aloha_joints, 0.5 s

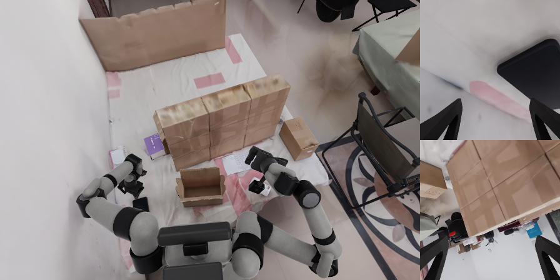R joints 42 72 126 -140 29 -39 -92, 277 -251 478, 78 -3 -63, 32 88 35, 89. L joints -54 50 -72 -82 56 81 -10, 330 356 68, -30 25 -92, -49 -87 -7, 67. Camera -116 -43 1228, 54 -3 -84, -9 -100 -2
[-0.949, 0.867, -1.253, -1.427, 0.985, 1.411, -0.172, 0.74, 0.734, 1.264, 2.204, -2.450, 0.505, -0.679, -1.598, 0.99]

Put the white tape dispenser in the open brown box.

[-1.154, 0.798, -1.662, -1.103, 2.134, 1.079, 0.343, 1.00, 0.734, 1.264, 2.204, -2.450, 0.505, -0.679, -1.598, 0.99]
